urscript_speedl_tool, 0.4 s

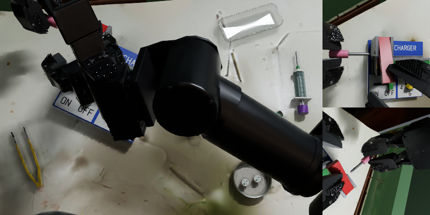R -93 727 337, -35 70 62, 87 -1 50, 48. L -147 760 415, 26 96 -11, -41 0 -91, 15. Camera 857, 8 95 31, 100 -8 0

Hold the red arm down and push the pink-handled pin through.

speedl(in_tool([-0.028, -0.017, 0.013, 0.01, 0.00, 0.00]), a=5) # right
rq_move(107) # right
speedl(in_tool([0.000, 0.000, 0.000, 0.00, 0.00, 0.00]), a=5) # left
rq_move(255) # left
